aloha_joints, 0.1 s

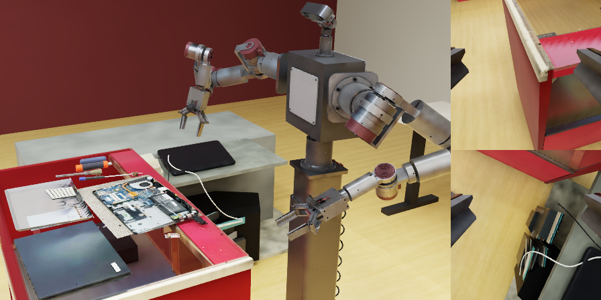R joints 143 -33 -92 -117 80 136 19, 326 -461 107, 25 -2 -97, 51 -85 15, 82. L joints 144 95 -82 -126 69 14 -64, 321 454 96, 90 -8 -42, -11 -99 -6, 83. Camera 936 1677 839, -32 -88 -34, -94 34 0
[2.520, 1.659, -1.432, -2.202, 1.201, 0.238, -1.121, 1.00, 2.488, -0.567, -1.614, -2.043, 1.388, 2.377, 0.327, 1.00]

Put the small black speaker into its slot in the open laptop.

[2.422, 1.220, -1.253, -2.272, 0.982, 0.510, -1.112, 1.00, 2.695, -0.676, -1.824, -1.864, 1.319, 2.390, 0.553, 1.00]
